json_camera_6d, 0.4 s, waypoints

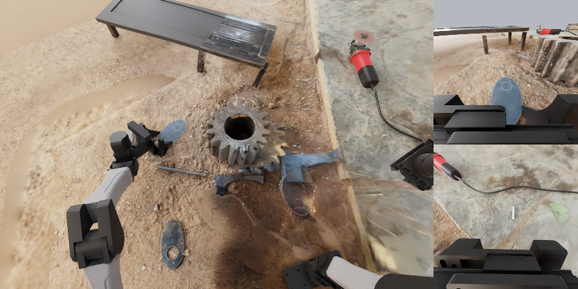R 524 84 574, 49 4 87, 59 72 -36, 36. L -225 -25 856, 60 -55 58, 78 56 -28, 72. Camera 764, -1 -44 -90
{"right": {"position": [0.524, 0.084, 0.574], "rotation": [0.643, -0.693, -0.325, 0.591, 0.719, -0.365], "gripper": 0.036}, "left": {"position": [-0.225, -0.025, 0.856], "rotation": [0.169, -0.621, -0.765, 0.781, 0.558, -0.281], "gripper": 0.072}}

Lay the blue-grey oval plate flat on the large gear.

{"right": {"position": [0.524, 0.085, 0.575], "rotation": [0.638, -0.698, -0.326, 0.602, 0.716, -0.354], "gripper": 0.037}, "left": {"position": [-0.219, -0.015, 0.871], "rotation": [0.146, -0.665, -0.733, 0.786, 0.527, -0.322], "gripper": 0.032}}
